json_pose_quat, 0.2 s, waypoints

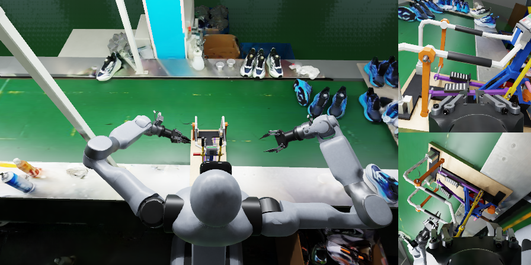R 370 -261 349, 5 72 -69, -85 -34 -40, 65. L 484 122 176, -8 -87 -49, -97 -5 24, 16. Camera -192 33 1330, 54 2 -84, 3 -100 -1
{"right": {"position": [0.370, -0.261, 0.349], "rotation": [0.351, -0.799, 0.457, 0.172], "gripper": 0.065}, "left": {"position": [0.484, 0.122, 0.176], "rotation": [0.418, 0.666, -0.548, 0.285], "gripper": 0.016}}

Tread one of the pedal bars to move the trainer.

{"done": true}
